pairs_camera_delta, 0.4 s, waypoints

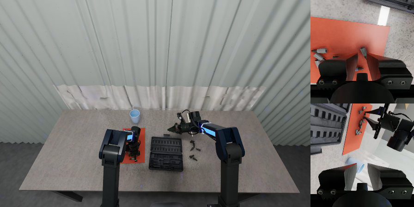R 96 176 951, -88 21 43, -48 -32 -82, 22. L -130 340 998, 2 66 75, 15 74 -66, 17. Camera 1016, 0 -67 -74

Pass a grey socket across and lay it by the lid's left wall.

R: position x=+0 y=+0 z=+0 rotation rx=-0.1 ry=+0.1 rz=+0.0 grip=+1 | L: position x=-5 y=+7 z=+5 rotation rx=-0.5 ry=-14.3 rz=-14.4 grip=-1
